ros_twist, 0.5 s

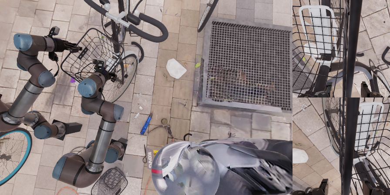R 602 -162 930, 59 4 -80, 28 92 26, 58. L 677 91 938, 47 -31 -83, 29 94 -19, 48. Camera 389 -476 1812, 12 4 -99, 31 -95 0

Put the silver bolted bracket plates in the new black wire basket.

right_twist: {linear: {x: -0.001, y: 0.001, z: -0.001}, angular: {x: 0.00, y: -0.01, z: 0.00}}
right_gripper: {position: 0.058}
left_twist: {linear: {x: -0.189, y: 0.099, z: 0.211}, angular: {x: 0.00, y: 0.00, z: 0.00}}
left_gripper: {position: 0.048}
